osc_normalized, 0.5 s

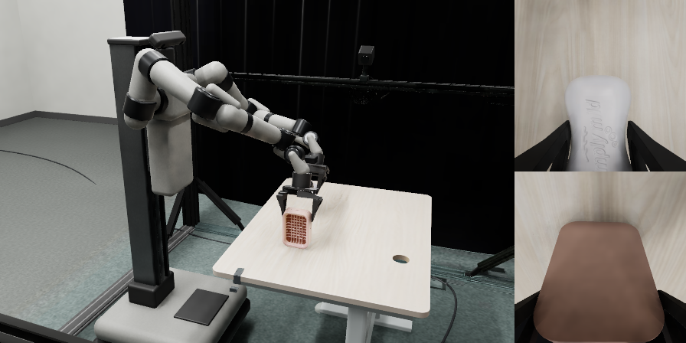R 491 -122 101, 1 -30 -95, 100 3 1, 88. L 470 128 88, 0 -57 -82, -100 0 1, 46. Camera 817 -1391 724, -32 88 -34, 94 34 0

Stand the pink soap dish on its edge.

[-0.006, -0.020, -0.010, 0.546, -0.001, -0.005, -1.00, 0.000, 0.000, 0.000, 0.000, 0.000, 0.000, 0.21]
